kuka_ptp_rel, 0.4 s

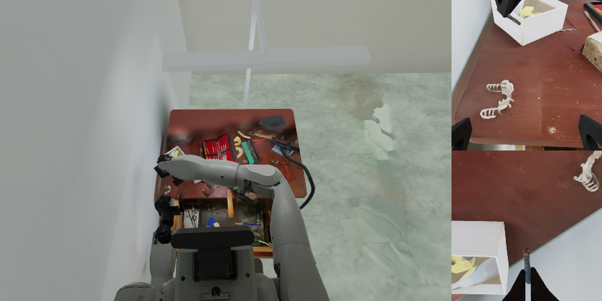R joints -71 -3 92 75 58 46 55, 579 261 70, 28 21 -94, -62 78 -1, 5. L joints -31 3 3 -125 4 26 1, 446 238 28, 93 -2 -38, -1 -100 2, 89. Camera 67 -29 1210, 47 -1 -88, -5 -100 -1

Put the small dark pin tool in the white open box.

R: PTP_REL {A1 -1.29, A2 3.44, A3 -0.54, A4 -14.12, A5 -11.78, A6 -1.52, A7 3.71}
R: GRIP(0.0)
